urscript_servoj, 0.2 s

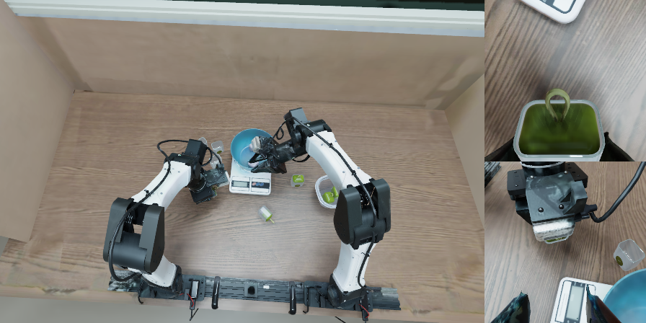R joints 20 117 96 -61 -57 -76, 348 18 191, -20 82 -54, 98 22 -4, 33. L joints -9 97 60 -48 10 55, 296 174 71, 6 -18 -98, -90 -44 3, 45. Camera -18 32 928, 46 3 -89, 5 -100 0
servoj([0.3564, 2.0347, 1.6839, -1.0561, -0.9924, -1.3345]) # right
rq_move(163) # right
servoj([-0.1506, 1.6983, 1.0495, -0.8441, 0.1787, 0.9529]) # left
rq_move(130) # left

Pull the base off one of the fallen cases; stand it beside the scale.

servoj([0.4058, 2.0857, 1.7727, -1.0717, -1.0091, -1.3192]) # right
rq_move(160) # right
servoj([-0.0693, 1.6223, 0.9883, -0.7636, 0.4472, 1.0824]) # left
rq_move(255) # left
